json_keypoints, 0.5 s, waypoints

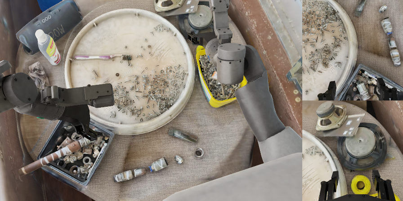R 550 -208 112, 72 -12 -69, -16 -99 0, 59. L 369 141 157, -7 -47 -88, -99 14 0, 72. Camera 124 73 915, 32 -9 -94, -28 -96 0
{"right": {"points": [464.3, -193.9, 194.4, 556.7, -169.4, 111.9, 543.8, -247.2, 112.0]}, "left": {"points": [377.7, 197.4, 263.1, 324.0, 147.3, 157.6, 414.7, 134.8, 157.2]}}

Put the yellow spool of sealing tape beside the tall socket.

{"right": {"points": [510.8, -209.0, 202.3, 567.2, -175.4, 94.4, 557.5, -253.2, 93.6]}, "left": {"points": [377.2, 197.7, 262.8, 323.1, 147.7, 157.3, 414.6, 135.0, 156.9]}}
